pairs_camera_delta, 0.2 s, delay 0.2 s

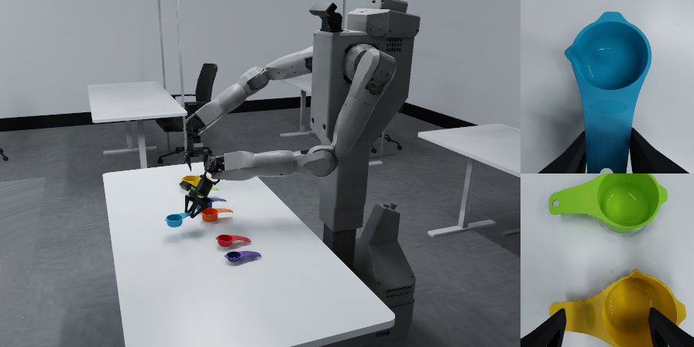R -301 -25 2313, 13 98 -14, -96 9 -27, 66. L -280 161 1909, -46 88 -14, -69 -25 68, 33. Base. Camera 873, 0 -94 -34

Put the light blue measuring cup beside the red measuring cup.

R: position x=+0 y=+0 z=+0 grip=+1 | L: position x=+57 y=-13 z=-8 rotation rx=-1.0 ry=+8.9 rz=+3.9 grip=-11 | base forward=+0 left=+0 turn_left=-0.1
